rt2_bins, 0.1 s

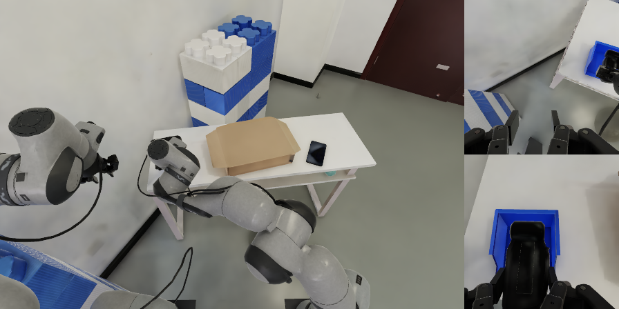R 568 281 862, 46 10 -88, 22 -98 0, 54. L 350 425 1108, 29 17 -94, 50 -87 0, 43. Camera -54 8 1706, 63 1 -78, -1 -100 -1

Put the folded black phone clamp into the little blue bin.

0 129 128 120 128 128 128 213 128 128 128 128 128 128 129
